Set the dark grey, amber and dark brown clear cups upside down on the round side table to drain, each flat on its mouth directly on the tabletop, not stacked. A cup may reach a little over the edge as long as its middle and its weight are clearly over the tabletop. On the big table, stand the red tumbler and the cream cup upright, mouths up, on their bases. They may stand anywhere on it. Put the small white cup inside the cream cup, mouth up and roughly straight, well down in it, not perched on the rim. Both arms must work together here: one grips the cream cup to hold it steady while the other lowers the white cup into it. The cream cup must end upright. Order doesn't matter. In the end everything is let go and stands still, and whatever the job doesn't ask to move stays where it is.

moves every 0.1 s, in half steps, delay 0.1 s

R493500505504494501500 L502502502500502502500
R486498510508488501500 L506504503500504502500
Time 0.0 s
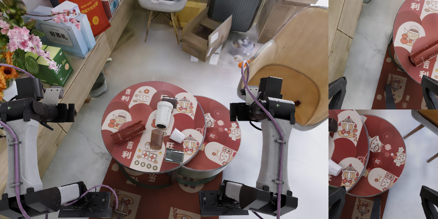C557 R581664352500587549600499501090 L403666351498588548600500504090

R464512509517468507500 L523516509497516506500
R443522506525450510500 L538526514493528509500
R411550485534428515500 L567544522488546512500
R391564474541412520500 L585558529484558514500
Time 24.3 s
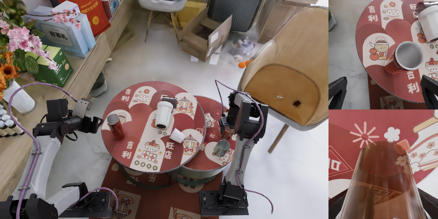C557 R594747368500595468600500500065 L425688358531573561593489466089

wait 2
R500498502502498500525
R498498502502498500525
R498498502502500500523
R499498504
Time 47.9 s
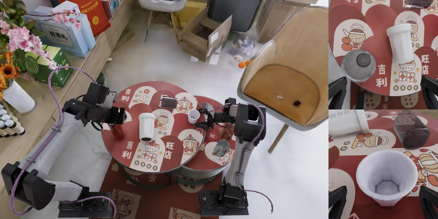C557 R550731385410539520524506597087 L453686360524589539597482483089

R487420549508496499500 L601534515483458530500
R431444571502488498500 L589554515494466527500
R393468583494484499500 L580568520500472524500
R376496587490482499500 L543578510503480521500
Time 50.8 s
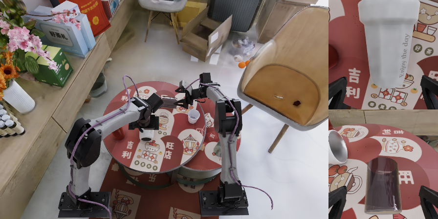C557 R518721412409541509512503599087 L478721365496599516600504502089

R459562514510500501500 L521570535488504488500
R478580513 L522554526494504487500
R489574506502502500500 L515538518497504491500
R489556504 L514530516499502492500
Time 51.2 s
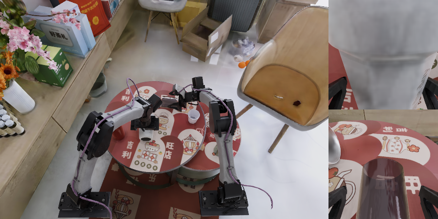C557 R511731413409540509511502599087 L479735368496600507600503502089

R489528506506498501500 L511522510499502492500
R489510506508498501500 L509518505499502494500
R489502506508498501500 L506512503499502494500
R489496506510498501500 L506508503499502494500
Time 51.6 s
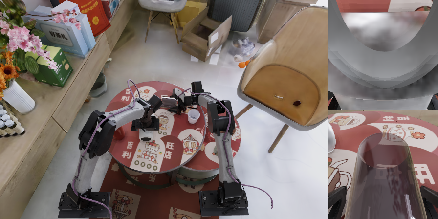C557 R511738412409541509512505599087 L479738369497600508600503502089

R489494506508498501500 L506506503499502496500
R489496504508498501500 L506504503
R489496504506498501500 L506504503
R490496502506498501500 L506504503
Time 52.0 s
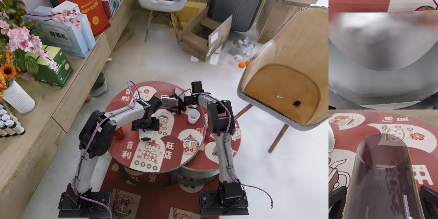C557 R511738413409540510512503599087 L479738369498600508600502502089

R490496502 L504502503
R492498501
R496498501
hold
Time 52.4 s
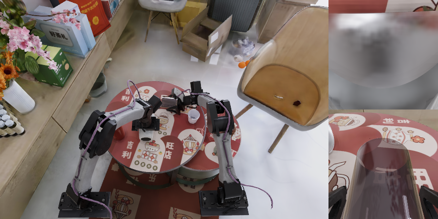C557 R510737413409540510511501599087 L480739370499600507600501501089

hold
hold
R502502500500500500460 L500498500500500500460
R502500500500500500460 L500498500500500500460
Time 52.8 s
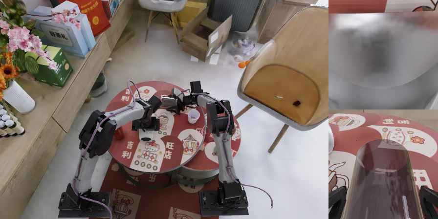C557 R510737413409540510511501599079 L480739370499600507600501501084

R502500500500500500460 L500498500500500500460
R502500500500500500460 L500498500500500498460
R502500500500500500460 L502498500500500498460
R502500500500500500460
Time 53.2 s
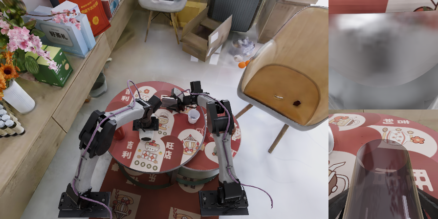C557 R510737413409540510511501599065 L480739370499600507600501501080

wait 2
R502498498494502499490 L498496498498500500490
R503494494490502499490 L497492495
R515470494472514496490 L498472502504502503490
R527444494454524495490 L501454508512504504490
R550428493430542492490 L517422519534514503490
R568410494416554492490 L535392525554520502490
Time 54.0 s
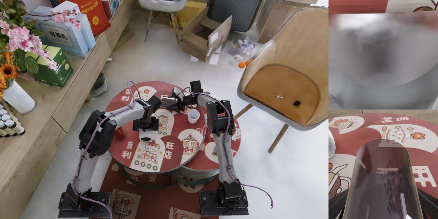C557 R511737412410542509516514598065 L479739370499600508600501501080

R585406499412566493490 L553372524575526501490
R591406501410572495490 L568364520587530499490
R589422497408576496490 L572376521593528498490
R586436493407578498490 L567388522597522498490
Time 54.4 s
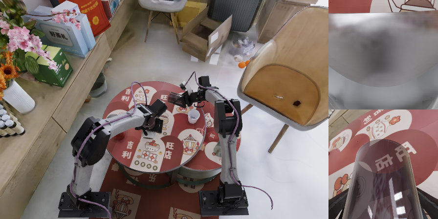C557 R523729412416552516545551573065 L486727368500594533599505486080

R584448490407580500490 L565394526600514495490
R585452488409582503490 L569388524603508489490
R586454491413586503490 L571382523602502483490
R586454493417588504490 L572376519603498477490
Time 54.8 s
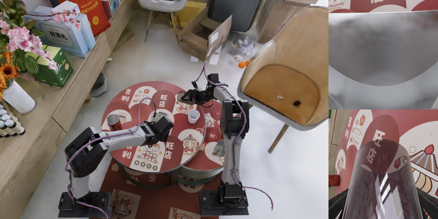C557 R534727412423561520564572528065 L493724365504580560596515474080

R585454497422588505490 L567378514597490470490
R585456499424590505490 L561384509592486467490
R587460501429592504490 L558398507584478464490
R588462505431594504490 L551418499576474465490
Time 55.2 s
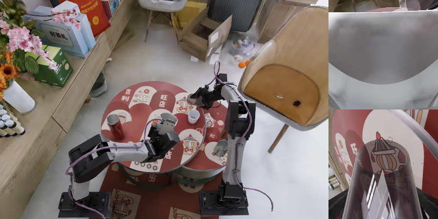C557 R549728410433571522560569460065 L505717363513547587595520475080

R589472503433596504490 L542436492566470463490
R589482503435598504490 L537440485563466459490
R589498499433600504490 L539452484553466455490
R588512495433602504490 L549460481546466452490
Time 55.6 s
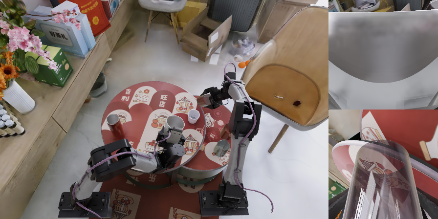C557 R562728411443578525529548417065 L514719361510521597597521486080

R588524495433602504490 L547470485535472453490
R588540491433604504490 L537480485525478455490
R584546492439596505490 L516494490517484466490
R580544494447586502490 L503504492512488473490
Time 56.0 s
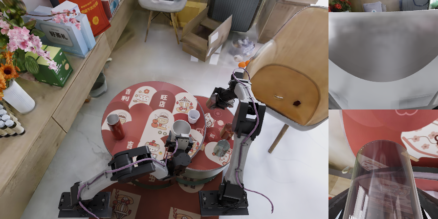C557 R575733411454585525484520403065 L522723359503506600599511497080

R562540503465562501490 L499506494509492479490
R545538509482542499490 L501504494507494481490
R524542502490524499490 L503494494505494481490
R514546498492514497490 L505500495504496484490
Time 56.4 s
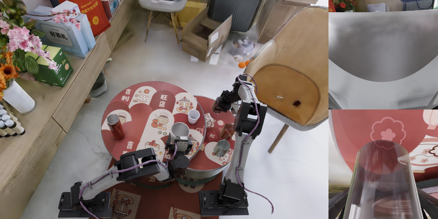C557 R584741411460589523455503411065 L521727359500503600600507500080

R507542493494508497490 L505502495504498488490
R506538489494504497490 L505504495503498490490
R504522488494504497490 L505504495501500492490
R505510495 L505502493
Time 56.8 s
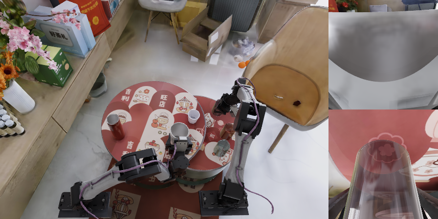C557 R585747411461589523451501413065 L521727359498502600600503502080

R505502497 L505502493
R505502495 L505504493
R505502495 L505502493
R503502494 L505502495
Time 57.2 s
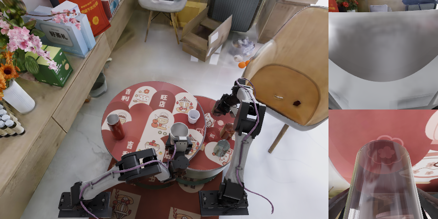C557 R585747411461589523451500413065 L521728359498502600600503502080

R503502494 L505502495
R503500494 L505502495
R501500496 L505502495
L505502495
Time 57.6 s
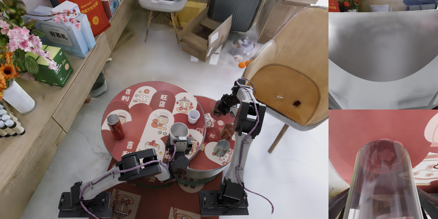C557 R586748410462590522450500413065 L521728359497502600600501503080

L505502497
R500494502 L505502497
R500494502 L502502498
R500494502
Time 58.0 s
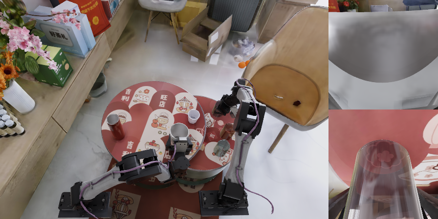C557 R586748410462590522450500413065 L521728359498502600600501502080

R500494502
R500494502502498500526 L500504500
R500494502502498500526 L500506500
R500496502502500500523 L500504500
R500494502 L500504500
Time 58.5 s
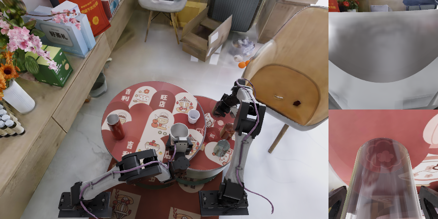C557 R586748410462590522450500413088 L521728359498502600600501502080

R499490494498500502500 L500504500
R498486488496498501500 L500504500
R498456473490498501500 L498504500
R500426462484496500500 L500504500
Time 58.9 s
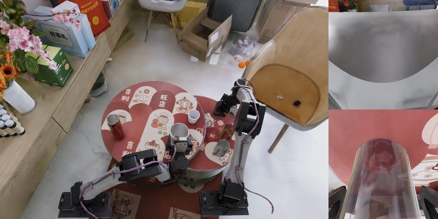C557 R586748409462590521450499413089 L521728359498502600600501502080

R486376459483490491500 L500504500
R477332464487482482500 L500504500
R440320471490470470500 L500504500
R405334472492460460500 L500504500
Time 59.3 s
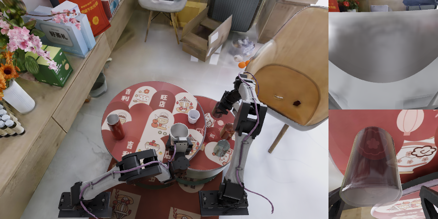C557 R584734407465593514453495412089 L521728359498502600600500502080

R368386462493450452500 L500504500
R353432454492446448500 L500504500
R366476436489448450500 L500504500
R387492433493452454500 L500504500
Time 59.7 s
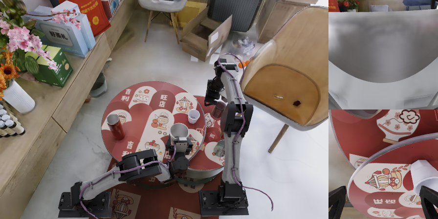C557 R560716405482598507479503402089 L521728359498501600600500502080

R432496437493466465500 L500504500
R465492452498476473500
R495486479502488484500
R515484492504496488500
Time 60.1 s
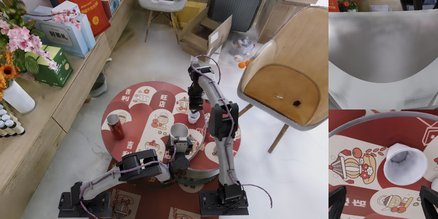C557 R543718395496600498500498400089 L521728359498501600600500502080

R516480502505498493500
R514480502505498493500
R512480502505498495500
R512480502505498495500
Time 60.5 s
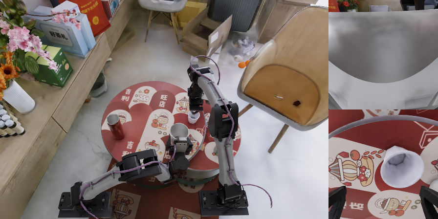C557 R544718395498600498501498400089 L521728359498501600600500502080

R510480501
R506484501
R504490499
R502496498
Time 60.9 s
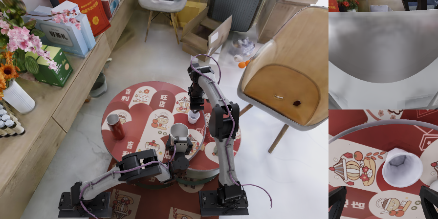C557 R545716395500600501502501400089 L521728359498501600600500502080

hold
hold
hold
hold
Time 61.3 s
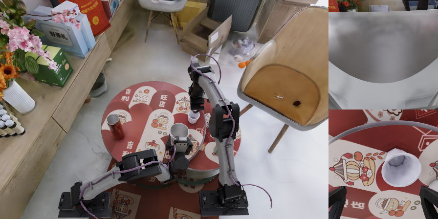C557 R545716395500600500502500400089 L521728359498501600600500502080

hold
hold
R500502500500502500460
R500502500500502500460
R500502500500502500460
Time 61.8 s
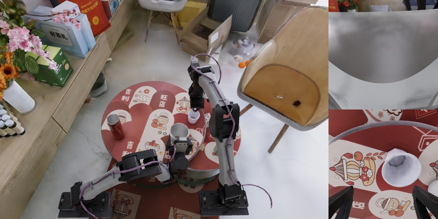C557 R545716395500600501502501400061 L521728359498501600600500502080

R498502500500502500472
R498502500500500500481
R500502500500500500494
hold
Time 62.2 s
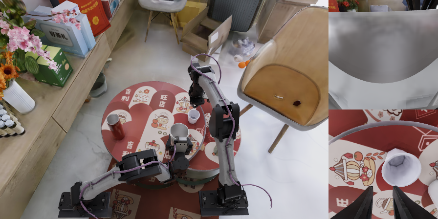C557 R545716395500600501502501400023 L521728359498501600600500502080

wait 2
R497506508504500503500
R495510518508500503500
R496534516506502503500
R498552512
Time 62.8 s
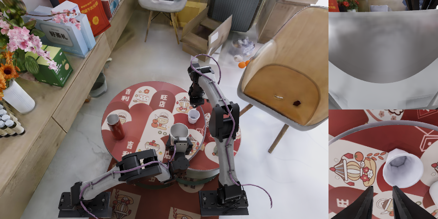C557 R545717395500600501502501400023 L521728359498501600600500502080

R501560504502502502500
R500556502502502502500
R499536506504500503500
R497522506504500503500
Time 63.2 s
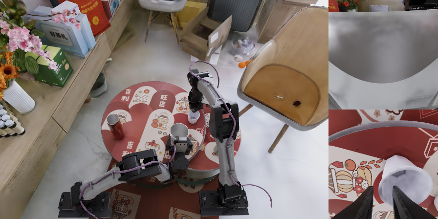C557 R546727394501600499501499400023 L521728359498501600600500502080

R497508508
R497502506
R497500504
hold
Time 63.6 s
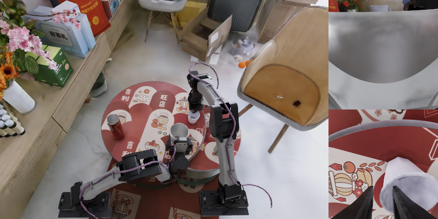C557 R545729394500600500501500400023 L521728359498501600600500502080

hold
hold
hold
hold
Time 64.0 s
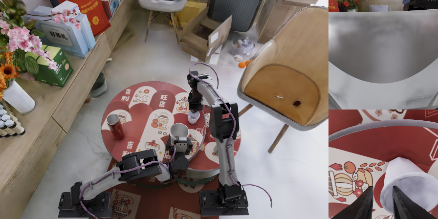C557 R545729395500600500501500400023 L521728359498501600600500502080

hold
hold
hold
hold
hold
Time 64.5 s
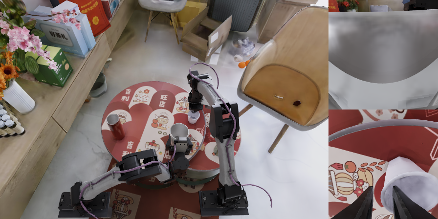C557 R545729395500600501501501400023 L521728359498501600600500502080

R500500500498500500478
R500500500498500500478
R500500500500500500492
hold
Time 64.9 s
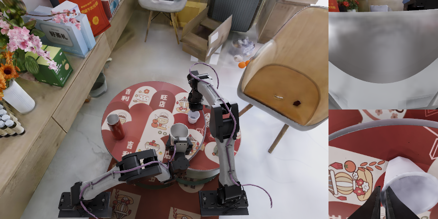C557 R545728394500600501501501400005 L521728359498501600600500502080

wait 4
R501496496496500499496
R501492490494500499496
R501464492498500500496
R499442496504500501496
R487398494518498505496
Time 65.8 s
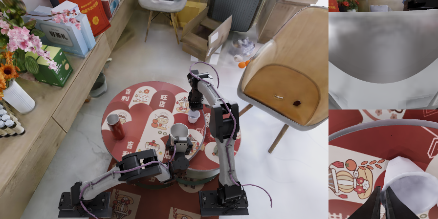C557 R545726394500600500501500400005 L521728359498501600600500502080

R477358493531496509496
R465334460531492509496
R456336429523490507496
R436370401506484503496
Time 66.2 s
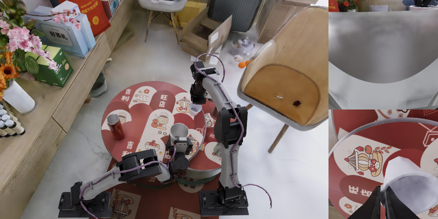C557 R544704393495599516502516401005 L521728359498501600600500502080

R425400390492480499496
R417440389486478496496
R415460390488476496496
R434486385490478497496
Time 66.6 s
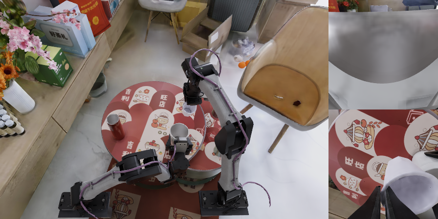C557 R531687379492598518513519403005 L521728359498501600600500502080

R453508384490480497496
R479518408492486497496
R489518440496492497496
R491512476
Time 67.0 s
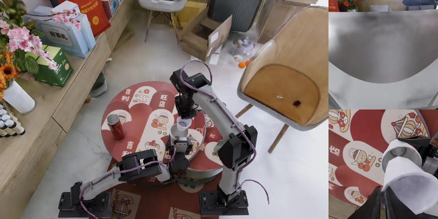C557 R524687360493599511525512404005 L521728359498501600600500502080

R491508495
R490504502
R492504501
R492504499
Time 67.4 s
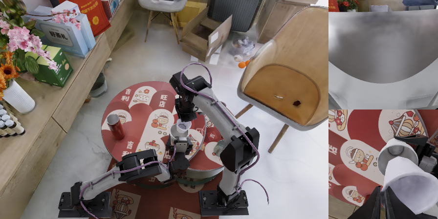C557 R524687359492599511525513404005 L521728359498501600600500502080

R492504499
R494504499
R496504499
hold
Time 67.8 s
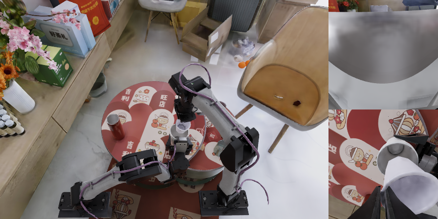C557 R523688358492599511525513404005 L521728359498501600600500502080

hold
hold
hold
hold
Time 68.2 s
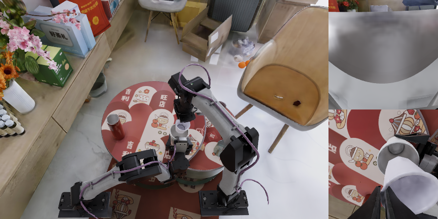C557 R523688359492599511525513404005 L521728359498501600600500502080

hold
R499502504
R497504510502500500496
R492522515
R487540518504500501496
R483570520502500498496
R478586523500500498496
R481594521500500498496
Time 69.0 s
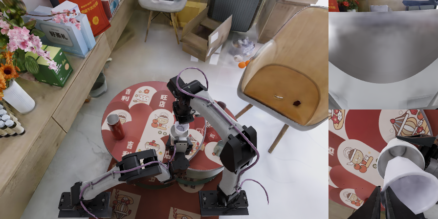C557 R522695359493599512526513404005 L521728359498501600600500502080

R485602520500500498496
R490596513497500495496
R493584509
R495558507498500498496
